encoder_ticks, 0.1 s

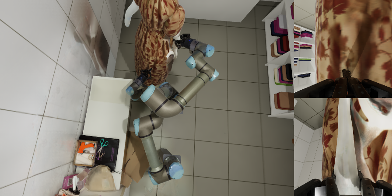R joints -40 -118 123 -97 -29 -94, 92 -732 392, 67 -57 -47, 60 79 -10, 37. L joints 23 -20 60 -200 -145 18, 269 -571 108, -53 -82 -21, 84 -54 0, 0. Camera 250 -13 1454, 2 -20 -98, -100 -10 0
1594,709,3449,939,1722,975,37,2313,1823,2729,-225,401,2248,0

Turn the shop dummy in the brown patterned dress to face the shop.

1584,703,3458,911,1722,1003,0,2307,1840,2690,-209,419,2238,0
